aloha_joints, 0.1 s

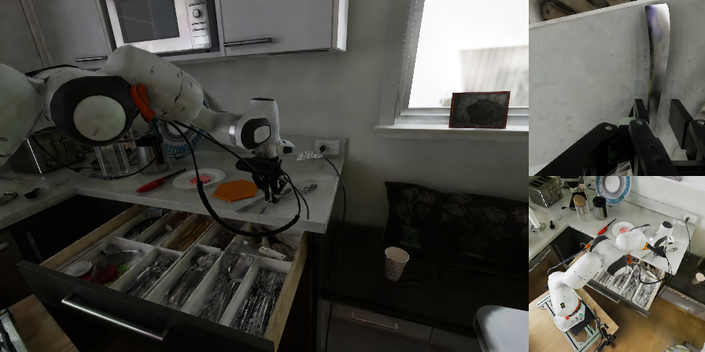R joints -21 48 14 -74 -10 125 -9, 752 -141 22, 7 3 -100, -2 100 3, 25. Camera 75 -598 448, 75 53 -38, 56 -83 -6
[-0.370, 0.832, 0.247, -1.287, -0.169, 2.186, -0.153, 0.28]

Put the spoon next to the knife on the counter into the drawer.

[-0.355, 0.841, 0.233, -1.283, -0.195, 2.193, -0.152, 0.27]
